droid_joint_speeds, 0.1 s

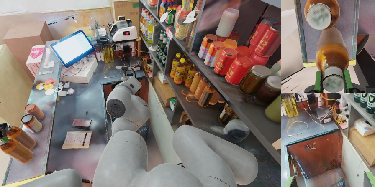R joints -44 -58 89 -160 25 183 53, 486 -88 563, 84 -28 -46, -31 -95 -1, 88. L joints 8 -29 29 -152 17 124 25, 302 502 534, 0 -1 -100, 1 -100 1, 30. Camera -129 6 1144, 65 -18 -74, -26 -97 0

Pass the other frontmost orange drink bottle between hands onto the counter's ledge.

[0.00, 0.00, 0.00, 0.00, 0.00, 0.00, -0.03, 0.00, 0.00, 0.01, 0.01, -0.02, 0.03, 0.04, 0.00, 0.89]
